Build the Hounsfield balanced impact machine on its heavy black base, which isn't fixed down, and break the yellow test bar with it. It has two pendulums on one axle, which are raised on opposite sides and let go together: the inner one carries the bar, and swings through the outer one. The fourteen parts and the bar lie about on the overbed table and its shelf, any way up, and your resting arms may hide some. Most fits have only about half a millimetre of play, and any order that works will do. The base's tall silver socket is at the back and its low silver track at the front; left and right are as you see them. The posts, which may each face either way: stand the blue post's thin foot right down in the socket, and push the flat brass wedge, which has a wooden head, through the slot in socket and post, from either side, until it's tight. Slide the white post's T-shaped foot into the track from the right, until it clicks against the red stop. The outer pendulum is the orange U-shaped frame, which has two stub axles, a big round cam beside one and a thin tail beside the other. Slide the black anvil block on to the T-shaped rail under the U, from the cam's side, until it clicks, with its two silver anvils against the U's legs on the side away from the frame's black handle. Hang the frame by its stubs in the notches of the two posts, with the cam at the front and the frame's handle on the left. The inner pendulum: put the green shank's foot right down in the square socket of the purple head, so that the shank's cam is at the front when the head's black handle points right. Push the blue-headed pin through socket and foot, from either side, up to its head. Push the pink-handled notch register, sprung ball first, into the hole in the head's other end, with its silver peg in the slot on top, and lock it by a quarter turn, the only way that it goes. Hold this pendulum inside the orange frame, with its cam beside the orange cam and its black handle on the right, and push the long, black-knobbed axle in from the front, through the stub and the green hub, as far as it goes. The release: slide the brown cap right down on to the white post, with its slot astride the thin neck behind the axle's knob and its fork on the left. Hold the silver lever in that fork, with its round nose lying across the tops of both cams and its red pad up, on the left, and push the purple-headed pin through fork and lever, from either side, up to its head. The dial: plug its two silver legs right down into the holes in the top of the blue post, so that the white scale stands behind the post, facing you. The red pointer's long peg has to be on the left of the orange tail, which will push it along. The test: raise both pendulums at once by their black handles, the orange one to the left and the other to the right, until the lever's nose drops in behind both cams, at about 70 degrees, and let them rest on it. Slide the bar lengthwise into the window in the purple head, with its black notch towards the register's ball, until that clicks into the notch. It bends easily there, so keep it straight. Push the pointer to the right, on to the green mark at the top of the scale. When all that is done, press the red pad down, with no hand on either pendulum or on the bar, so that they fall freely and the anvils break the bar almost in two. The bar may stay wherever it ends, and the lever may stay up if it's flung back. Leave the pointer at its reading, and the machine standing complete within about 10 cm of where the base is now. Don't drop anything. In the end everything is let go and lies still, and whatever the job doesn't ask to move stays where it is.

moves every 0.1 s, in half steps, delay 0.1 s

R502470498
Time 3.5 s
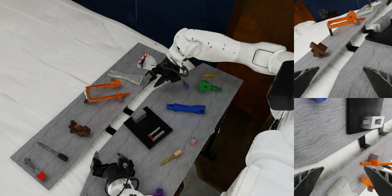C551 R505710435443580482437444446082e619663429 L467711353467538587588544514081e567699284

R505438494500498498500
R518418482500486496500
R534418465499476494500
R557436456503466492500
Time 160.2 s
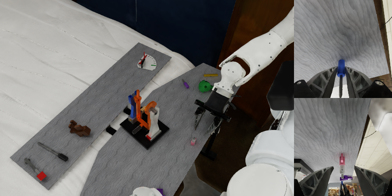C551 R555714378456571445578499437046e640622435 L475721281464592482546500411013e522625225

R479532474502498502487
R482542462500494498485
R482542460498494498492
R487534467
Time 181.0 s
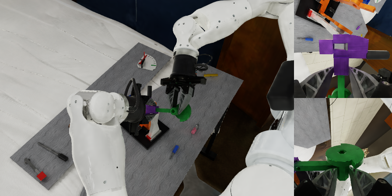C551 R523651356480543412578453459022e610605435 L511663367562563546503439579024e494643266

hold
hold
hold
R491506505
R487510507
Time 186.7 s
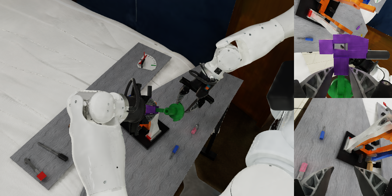C551 R536699392449581471416461539045e639622435 L511663367562563546504439579024e494643266

R491562393489514447500e320504514
R492548407491512455500
R492538417492508465500
R495522455496504481500
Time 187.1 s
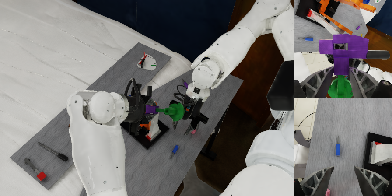C551 R535711372479593469415498553045e608621438 L511663367562563546504439579024e494643266

R498508482
hold
hold
hold
R493522491500500502487
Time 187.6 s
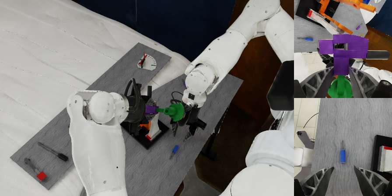C551 R535712370481593468415500552045e601623437 L511663367562563546504439579024e494643266

R489542485500502502487
R492552479500500500486
R494554477500500498492e461520488
R496542481e467510489
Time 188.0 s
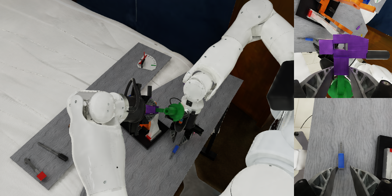C551 R533719367479593469416499554028e598627436 L511663367562563546504439579024e494643266

R497530488
R497516494
R500506496
hold
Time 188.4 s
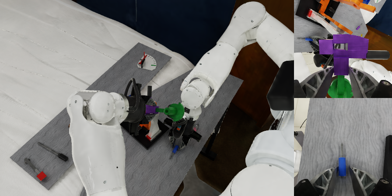C551 R532724365480593469416500554026e593628435 L511663367562563546504439579024e494643266

hold
R500500500500500502475
R500502500500500502475
R502502500500500500488
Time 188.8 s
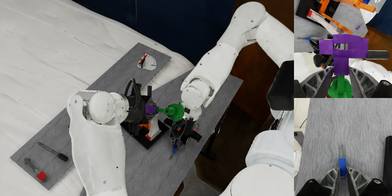C551 R532724365479593469415499553012e593628435 L511663367562563546504439579024e494643266

R500502500500500500489
R500502502500500500489
R500502502
R500502500
R500500500
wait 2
R502486502
R502472502
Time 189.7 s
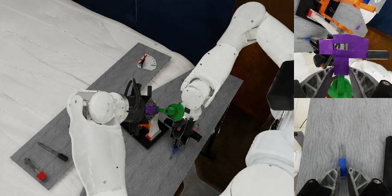C551 R532724365480593469415499553012e595627435 L511663367562563546504439579024e494643266

R509458515
R515452530 Le497472492
R527450553e563446515 L522506486496496483490e503472472
R536450564e579444512 L539512470491492471490
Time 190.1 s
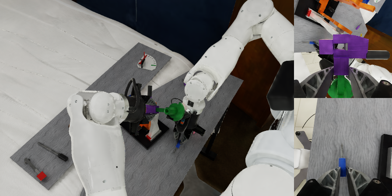C551 R537716370481593468415501553012e602622437 L512663366564561547500439579024e494641264

R530456561 L550520465486488462490
R523464551 L552518467484484456490
R511478527 L543518472484482456490
R501490510 L536518478482480458490
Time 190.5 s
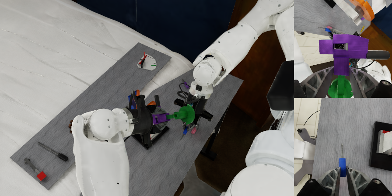C551 R542710380480593469416500554012e613616438 L521666360574546549475451584024e497642256

R498496500 L526514485485482466490
R498496500 L519512488489486473490
R498496500 L511506495493492485490
R498496500 L506504499496498496490e501488494
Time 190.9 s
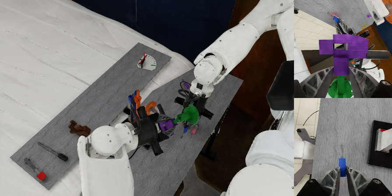C551 R542710380480593469416499554012e614616438 L525668357577536553459465584024e500642251

hold
hold
hold
R500468518503484508490
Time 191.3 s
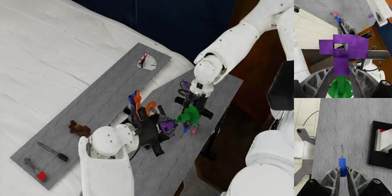C551 R542709380479593469416499553012e616615438 L525668358577536553459465584024e500641250

R500436536506468517490
R489416545511462525490
R484410543511458527490
R475412528511456529490
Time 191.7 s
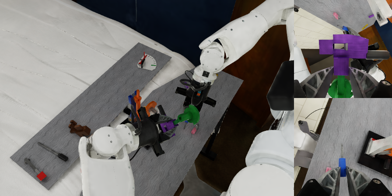C551 R542697385476591467406486531012e623610437 L525668358577536553459465584024e500641250

R464418520513456529490
R461422508513456528490
R457422504511456527490
R456424497511454527490
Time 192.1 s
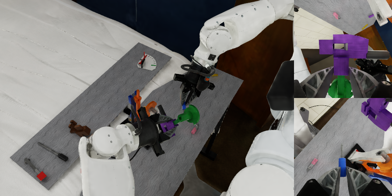C551 R535681388469588465406466496012e627606435 L525668358577536553459465584024e500641250

R452428495513454528490
R446434482513454528490
R439438470511454527490
R442454456510460523490
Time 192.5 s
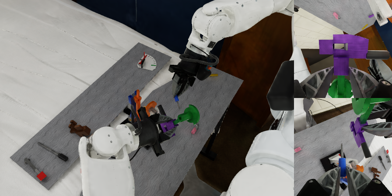C551 R524664384464584459425448459012e622601434 L525668358577536553459465584024e500641250

R451470449508466519490
R473488451505478511490
R488498463503488506490
R496504479502494502490
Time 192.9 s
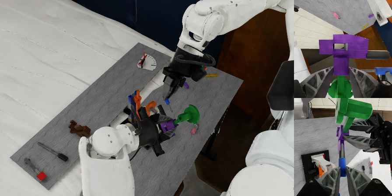C551 R517660376463582457438443446012e615598433 L525668358577536553459465584024e500641250

R499504492
hold
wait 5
R498506496
R497510494
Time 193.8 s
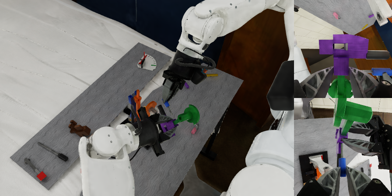C551 R517661374463582457439443445012e613598433 L525668358577536553459465584024e500641250

R496514496
R496514496500502500490
R496514496
R499514494
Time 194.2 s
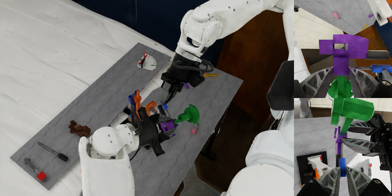C551 R516663373462582457439443445012e612598433 L525668358577536553459465584024e500641250

R498512496
R500506498
hold
hold
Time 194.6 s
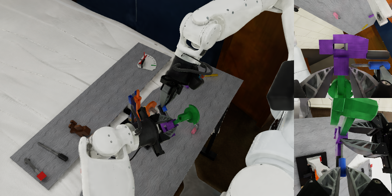C551 R515664373462582457439443445012e611598433 L525668358577536553459465584024e500641250

hold
R502504496
R505506492
R505506492
R505506492
R505506492
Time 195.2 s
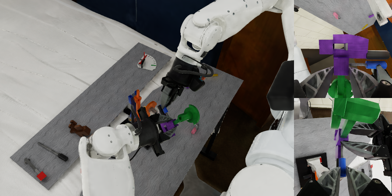C551 R516665371462582457439443445012e611598433 L525668358577536553459465584024e500641250

R505504494
hold
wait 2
R505504490
R508506483
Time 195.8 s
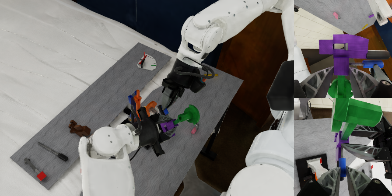C551 R517666370462582457439443445012e610598433 L525668358577536553459465584024e500641250

R510508479
R510508483
R507506487
R503504492
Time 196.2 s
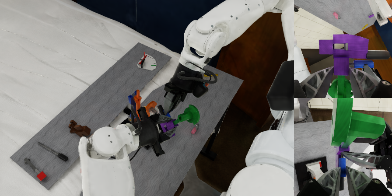C551 R518667367462582457439443445012e610598433 L525668358577536553459465584024e500641250

R503504492
R505504490
R507504489
R505504488
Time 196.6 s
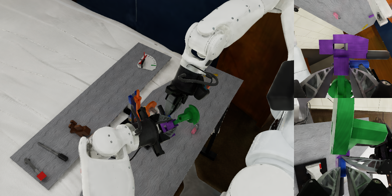C551 R519668365462582457439443445012e610598433 L525668358577536553459465584024e500641250

R503502492
R503502494
R503502494
R503502494
R503500494
R503500494
R503502494
R503502494
R503500494
R505500494
R505500494
R503500494
R503500494
R505500494498498500514
R505500494498498500512
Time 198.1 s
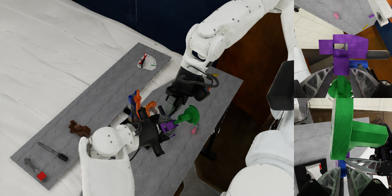C551 R519668365462582457439443445014e610598433 L525668357577536553459465584024e500641250

R502500496500500500509
R498498504 L500504496
L500502496
hold
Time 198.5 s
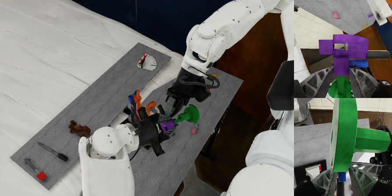C551 R520668364462582457439443445023e610598433 L525668358577536553458465584024e500641250

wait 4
R509480511
R520458522
R518464524495488512500
R514484520492476523500
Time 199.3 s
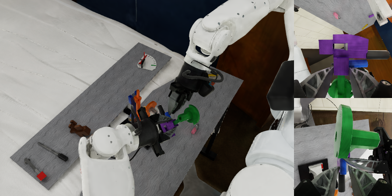C551 R523662367462580455443441443023e616600434 L525668357577536553459465584024e500641250

R514512516487468531509
R513526509484462535509
R513536509483462530509 L505514490507506511490
R511536509485464529505 L512528479514512524490
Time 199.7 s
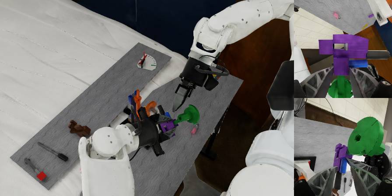C551 R525665368459565437478425438033e625610437 L525669357576538552461462584024e501641249

R509532509488472523500 L517538470517516530490
R510526505490478519500 L520540466519518534490
R504516502495488510500 L517534472515516528490
R502510502 L514524479512512521490
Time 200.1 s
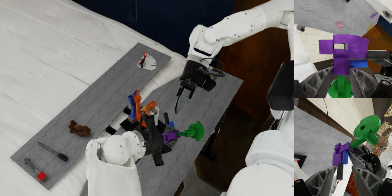C551 R526669370461555426499420440035e627617438 L529677350573549549482445582024e503640245

L507512491507506511490
L504502496
hold
hold
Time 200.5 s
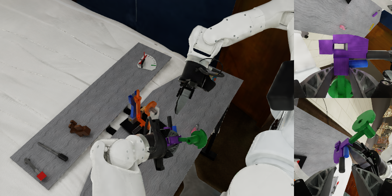C551 R526670370462555426499420441035e625618438 L529679349571551548487442581024e504639244

hold
R493512487500500500493
R485522472500502500493
R484528464498500498493
R486528462
R489522471
